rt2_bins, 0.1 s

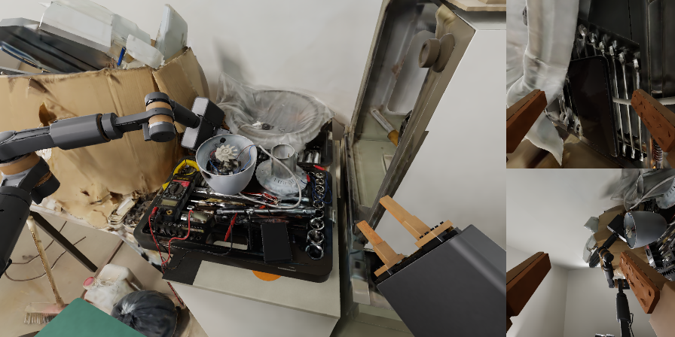R 374 -37 232, 61 77 18, -5 26 -96, 49. L 681 395 65, 65 -10 -76, -76 4 -65, 64. Base. Head 24 44. Camera 140 23 506, 66 34 -67, 39 -92 -7

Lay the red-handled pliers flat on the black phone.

0 128 128 128 128 128 128 78 128 128 133 129 130 127 27 128 128 128 128 128
